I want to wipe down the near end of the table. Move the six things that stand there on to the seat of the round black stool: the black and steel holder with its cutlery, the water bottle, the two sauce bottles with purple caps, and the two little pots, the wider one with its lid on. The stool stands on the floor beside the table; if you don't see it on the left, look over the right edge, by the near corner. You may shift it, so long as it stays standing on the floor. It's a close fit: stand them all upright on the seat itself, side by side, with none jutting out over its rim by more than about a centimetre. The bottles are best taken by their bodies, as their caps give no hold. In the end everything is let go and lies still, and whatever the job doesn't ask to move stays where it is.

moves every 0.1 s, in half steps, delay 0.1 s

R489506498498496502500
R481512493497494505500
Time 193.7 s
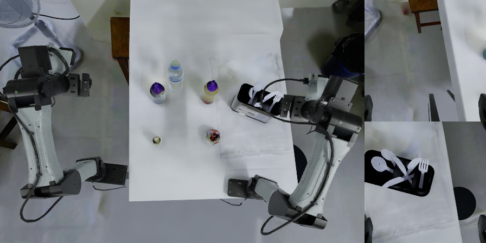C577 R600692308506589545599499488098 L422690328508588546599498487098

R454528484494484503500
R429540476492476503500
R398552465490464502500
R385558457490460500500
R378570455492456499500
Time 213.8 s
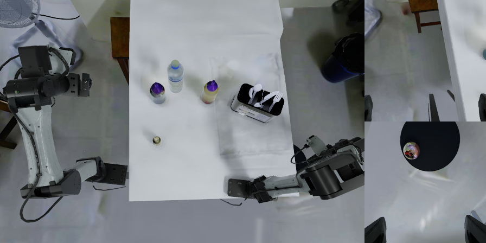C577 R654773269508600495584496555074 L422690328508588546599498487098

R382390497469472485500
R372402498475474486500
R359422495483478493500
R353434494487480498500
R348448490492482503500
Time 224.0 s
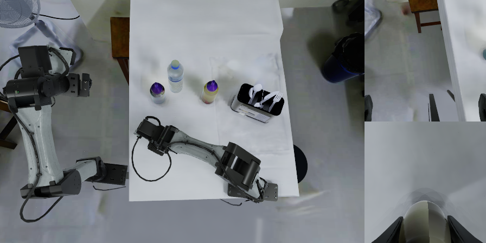C577 R485760290479597510546501589040 L422690328508588546599498487098

R563384523503514506490
R591382531505520507490
R628404536503528508490
R657436529502532502490
R672460520500534500490
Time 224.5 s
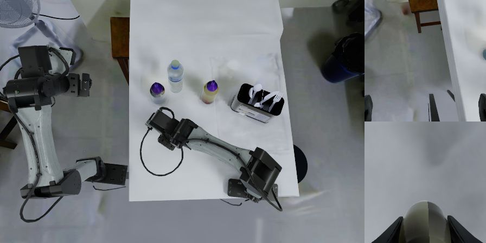C577 R499745294478596514556501583040 L422690328508588546599498487098

R670466517500534500490
R665466513503536504490
R660464508503536504490
R660466498503536504490
R659466492503538504490
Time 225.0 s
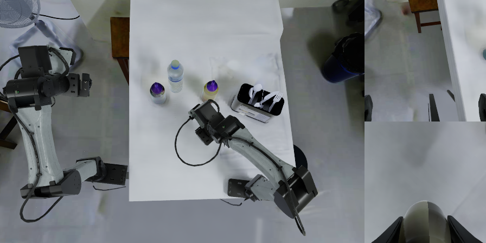C577 R532742298484597518575500566040 L422690328508588546599498487098

R658468484503540504490
R655470479501540504490
R647472472499540504490
R643474469499540504490
R636480468499540504490
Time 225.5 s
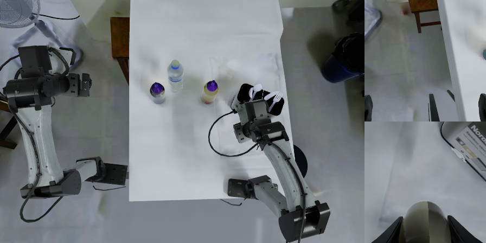C577 R569737297493597525595499531040 L422690328508588546599498487098

R633486468499540504490
R631496473501540504490
R630502477503540504490
R631516483503536504490
R634526490505534503490
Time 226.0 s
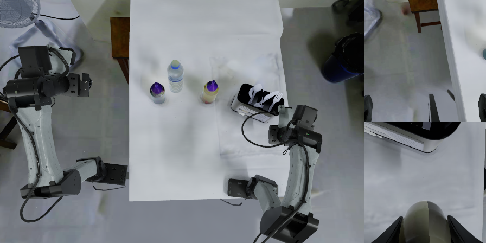C577 R600737291503597524600499493040 L422690328508588546599498487098

R639536496508530501490
R642540497512528498490
R641550495513524496490
R643556491513522496490
R638568488515518493490
